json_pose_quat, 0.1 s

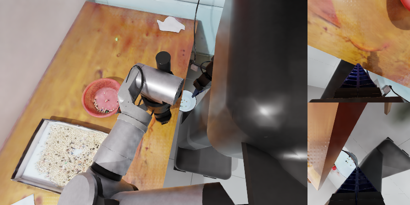R 24 -147 -53, 37 32 -87, -67 -56 -49, 3. L 164 9 76, -6 -4 -100, 49 -87 0, 2. Camera 159 193 689, 7 -33 -94, -98 -20 0
{"right": {"position": [0.024, -0.147, -0.053], "rotation": [0.231, -0.877, 0.408, -0.105], "gripper": 0.003}, "left": {"position": [0.164, 0.009, 0.076], "rotation": [0.010, 0.966, 0.255, -0.032], "gripper": 0.002}}

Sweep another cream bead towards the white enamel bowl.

{"right": {"position": [0.021, -0.151, -0.053], "gripper": 0.000}, "left": {"rotation": [0.010, 0.966, 0.256, -0.031]}}
